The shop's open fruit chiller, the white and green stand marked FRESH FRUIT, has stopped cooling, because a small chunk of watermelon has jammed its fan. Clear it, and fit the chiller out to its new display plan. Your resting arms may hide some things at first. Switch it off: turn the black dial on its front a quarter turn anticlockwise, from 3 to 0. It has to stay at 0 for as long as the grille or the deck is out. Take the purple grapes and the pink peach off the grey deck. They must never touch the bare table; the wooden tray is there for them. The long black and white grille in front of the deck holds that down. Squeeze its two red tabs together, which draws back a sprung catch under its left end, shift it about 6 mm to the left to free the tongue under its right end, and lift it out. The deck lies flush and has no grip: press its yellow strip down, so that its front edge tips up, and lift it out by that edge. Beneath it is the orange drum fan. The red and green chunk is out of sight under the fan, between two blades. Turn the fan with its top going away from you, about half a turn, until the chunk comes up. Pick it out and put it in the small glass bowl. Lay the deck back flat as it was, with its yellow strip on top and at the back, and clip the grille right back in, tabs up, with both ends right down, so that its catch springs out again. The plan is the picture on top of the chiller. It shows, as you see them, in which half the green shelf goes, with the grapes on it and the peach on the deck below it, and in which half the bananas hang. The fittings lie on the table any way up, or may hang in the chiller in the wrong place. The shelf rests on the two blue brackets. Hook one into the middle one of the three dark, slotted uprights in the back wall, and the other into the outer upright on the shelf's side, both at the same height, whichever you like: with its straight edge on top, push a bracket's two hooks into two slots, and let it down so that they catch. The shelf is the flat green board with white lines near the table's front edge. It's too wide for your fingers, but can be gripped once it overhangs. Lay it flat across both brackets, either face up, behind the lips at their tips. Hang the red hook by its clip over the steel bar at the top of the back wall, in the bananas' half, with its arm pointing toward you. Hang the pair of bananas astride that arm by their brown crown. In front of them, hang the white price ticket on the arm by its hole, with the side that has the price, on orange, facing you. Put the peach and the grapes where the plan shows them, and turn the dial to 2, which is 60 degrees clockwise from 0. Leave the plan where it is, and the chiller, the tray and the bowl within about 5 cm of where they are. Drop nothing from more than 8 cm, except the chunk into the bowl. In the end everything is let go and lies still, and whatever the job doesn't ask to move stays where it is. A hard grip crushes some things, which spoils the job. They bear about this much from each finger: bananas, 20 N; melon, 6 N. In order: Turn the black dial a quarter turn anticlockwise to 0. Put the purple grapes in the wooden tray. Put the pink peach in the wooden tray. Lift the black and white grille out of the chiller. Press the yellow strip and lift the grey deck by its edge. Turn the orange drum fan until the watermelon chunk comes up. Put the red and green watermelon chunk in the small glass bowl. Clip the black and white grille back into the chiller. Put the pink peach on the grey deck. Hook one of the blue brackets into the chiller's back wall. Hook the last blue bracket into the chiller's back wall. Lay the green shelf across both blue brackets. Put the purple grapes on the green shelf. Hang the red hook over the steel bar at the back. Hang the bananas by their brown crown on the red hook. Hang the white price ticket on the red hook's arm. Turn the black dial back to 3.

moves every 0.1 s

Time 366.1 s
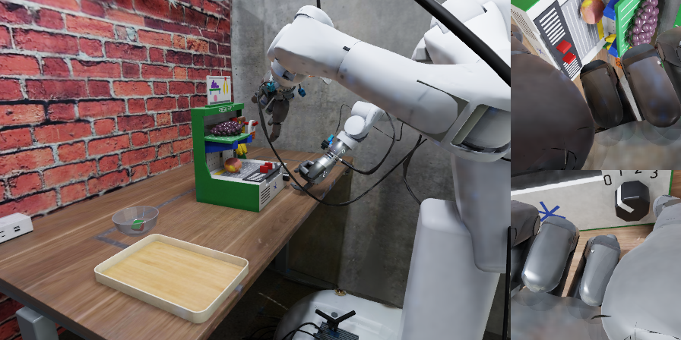C517 R538593533422527557531437571046e648529568 L509535452460586532494463593071e573513345

R492500503502499499500
R493502504502499499500
R491500505503500500500
R495501503e488497503
R495500501e489495504
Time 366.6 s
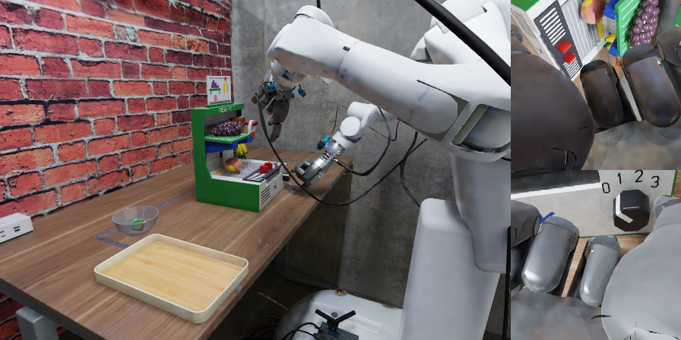C517 R535593534423526558530434569046e644528569 L509535452460586532494463593071e573513345

R494499503
R492499504
R494501502
R496500500
hold
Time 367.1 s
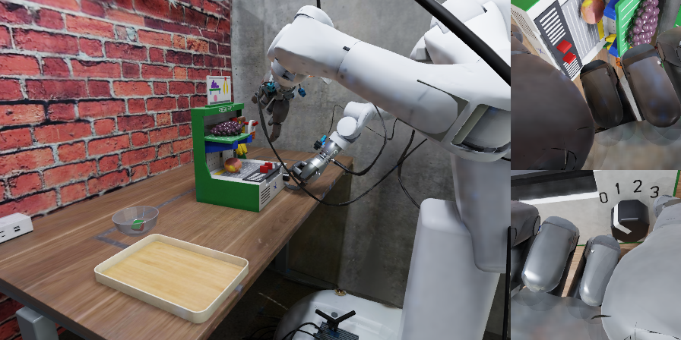C517 R533593536422525558530434569046e642527569 L509535452460586532494463593071e573513345

hold
hold
R500500500500500499482
R500500500500500499482
R499500500500500500495
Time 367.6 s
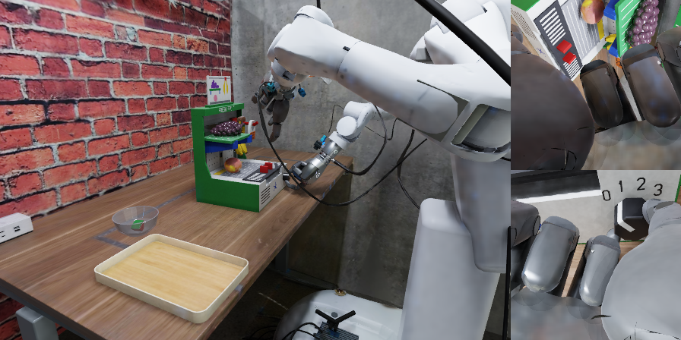C517 R533593535423526558529434569030e642527569 L509535452460586532494463593071e573513345

hold
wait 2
R500499501499500501500
R500499501498500501500
R500499501496500502500
R500499501494500503500
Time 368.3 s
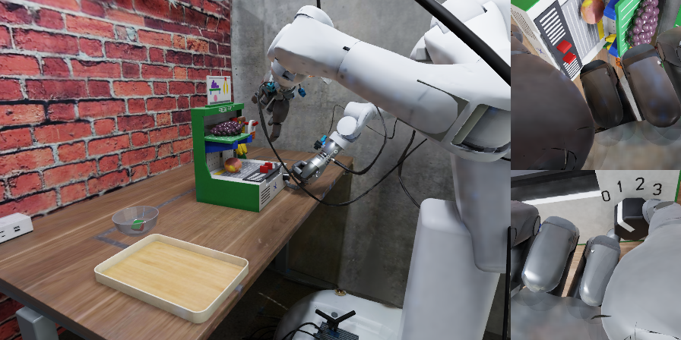C517 R533593535422527557530436571030e644526570 L509535452460586532494463593071e573513345

R500500502493500503500
R500500502492501504500
R500500502490501504500
R500500502489500504500
R500500502489500505500
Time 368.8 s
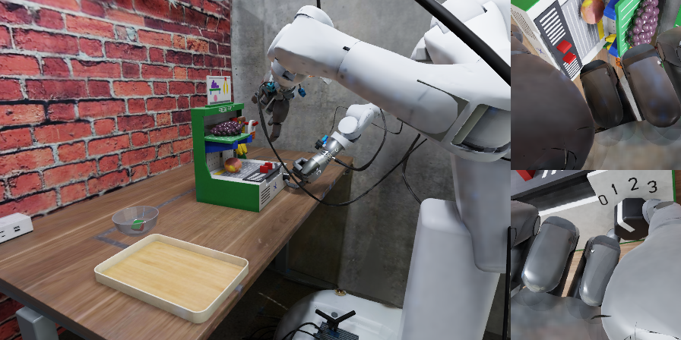C517 R533593535420530552534450580030e651521573 L509535452460586532494463593071e573513345

R500500502489500505500
R500500502489500505500
R500500502489500505500
R500501501489501505500
R500501501489501504500
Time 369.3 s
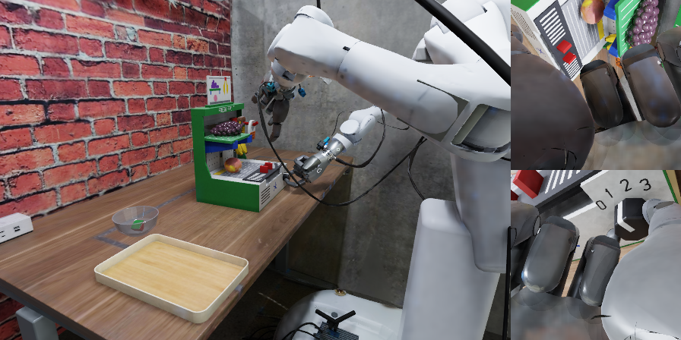C517 R533594536417532546538471588030e659517574 L509535452460586532494463593071e573513345

R500501501489500504500
R500501501489500505500
R500501501489500505500
R500501501489500504500
R500501501489500504500
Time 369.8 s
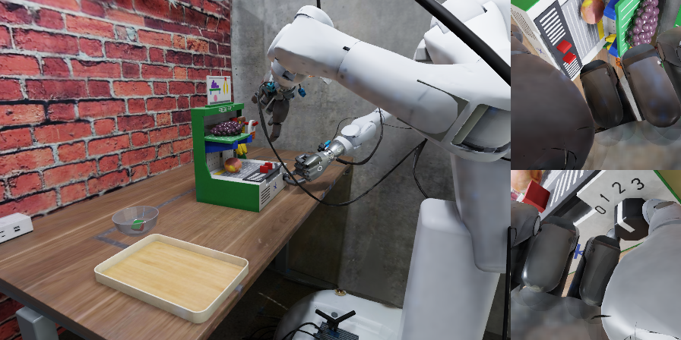C517 R533594536415533541539489591030e662516574 L509535452460586532494463593071e573513345

R500501501488500505500
R500502501488500505500
R500502501489500504500
R500502501489500504500
R500502501489501504500
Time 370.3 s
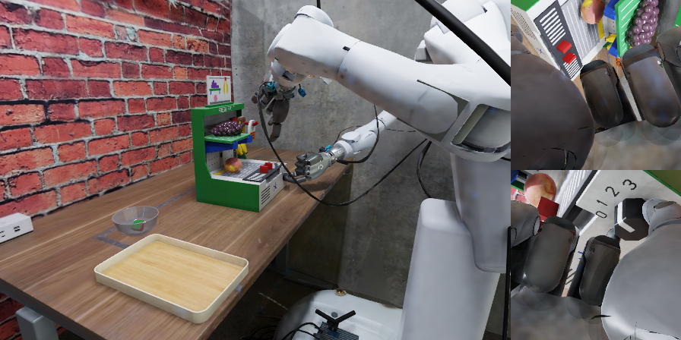C517 R533594536411533533538512591030e664519572 L509535452460586532494463593071e573513345

R500502501489501504500
R500502500489501504500
R500502500490501504500
R500502500492500503500
R500502500496500501500
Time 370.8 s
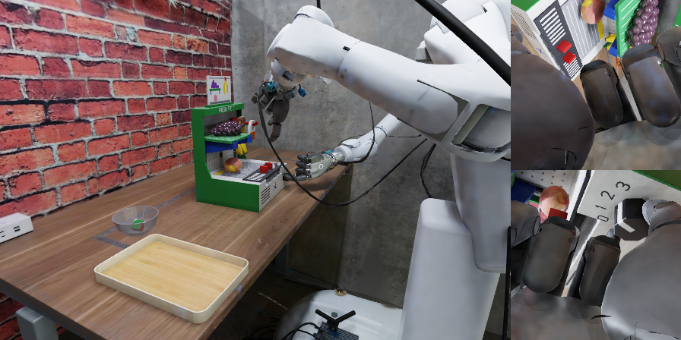C517 R533594536409532528537528588030e664523570 L509535452460586532494463593071e573513345

hold
R500502500499501500514
R500502500499501500514
R501501500499500500507
hold
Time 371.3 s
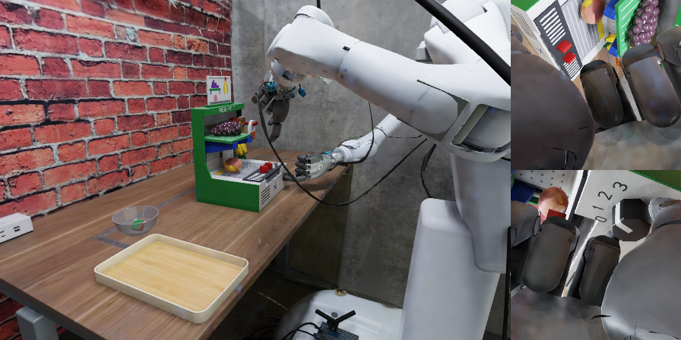C517 R533595537409532528538529588039e664524569 L509535452460586532494463593071e573513345

hold
hold
R507498497
R513497494
R514497492
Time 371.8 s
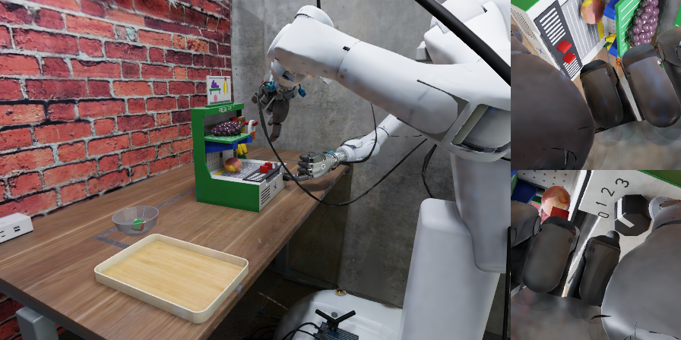C517 R535594536409532528538530588039e665523570 L509535452460586532494463593071e573513345

R509499494
R507499495
R507498495
R508498494
R508498495
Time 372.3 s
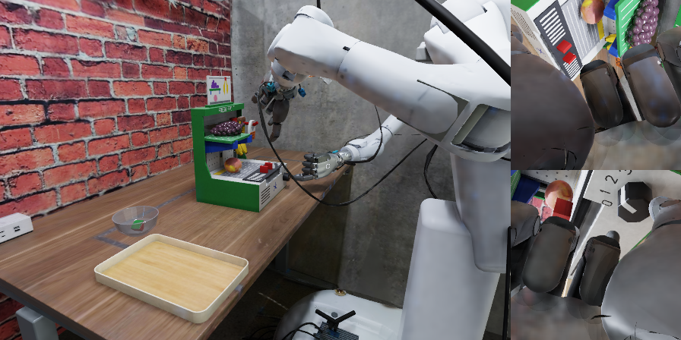C517 R539593534409532528538530588039e667521570 L509535452460586532494463593071e573513345

R508498495
R508498495
R505499495
R502499497
R501499498
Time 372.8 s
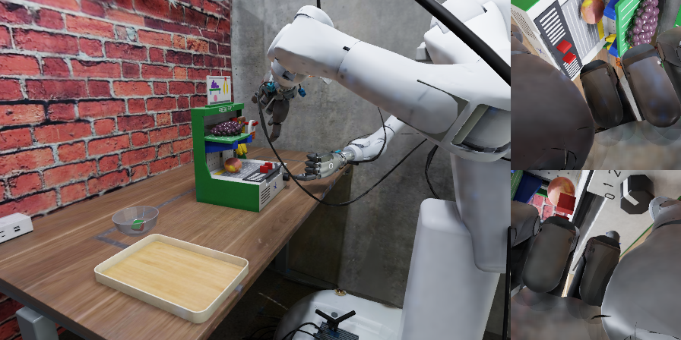C517 R542592533409532528538530588039e669519570 L509535452460586532494463593071e573513345

hold
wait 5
R507493497500500500520
R514485494500500500520
R517482491500500500529
R517481491500500500521
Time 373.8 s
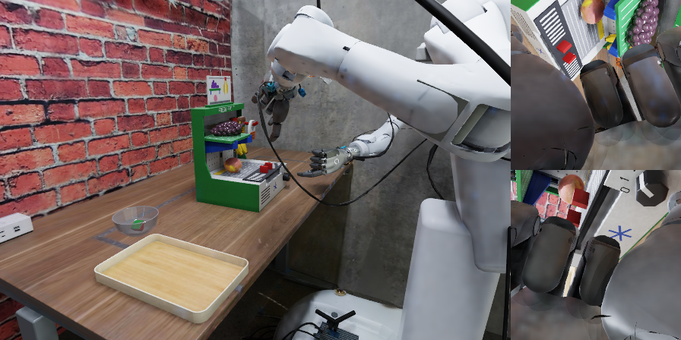C517 R547587531410532529538530588072e671514572 L509535452460586532494463593071e573513345

R511489494500500500511
R504496498
hold
hold
hold
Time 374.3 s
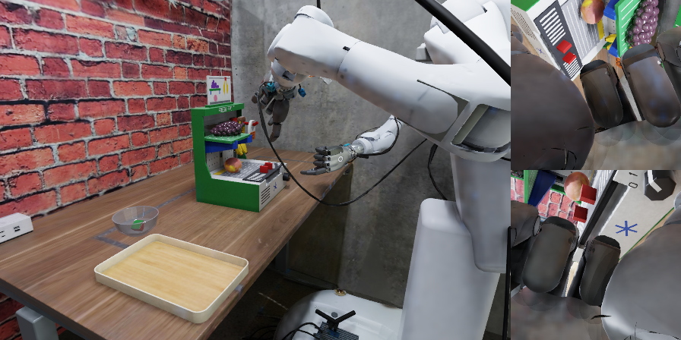C517 R549585529410532528538530588077e673511573 L509535452460586532494463593071e573513345

hold
hold
hold
hold
hold
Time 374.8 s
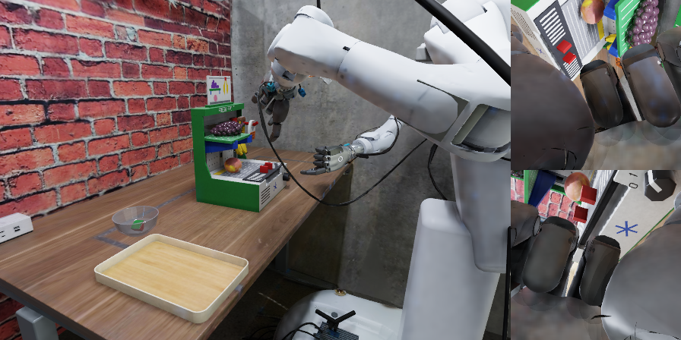C517 R549585530410532528538530588077e673511573 L509535452460586532494463593071e573513345

hold
hold
hold
hold
hold
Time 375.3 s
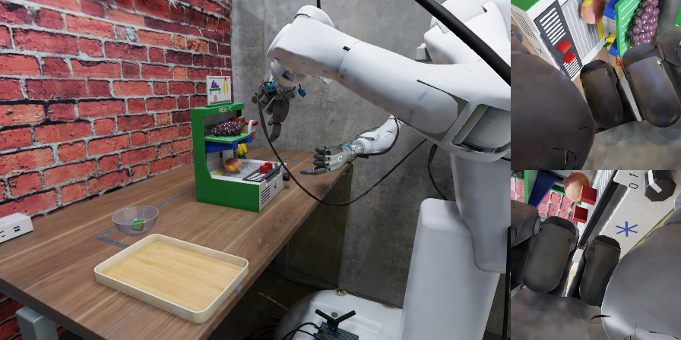C517 R549585530410532529538530588077e673511573 L509535452460586532494463593071e573513345

done
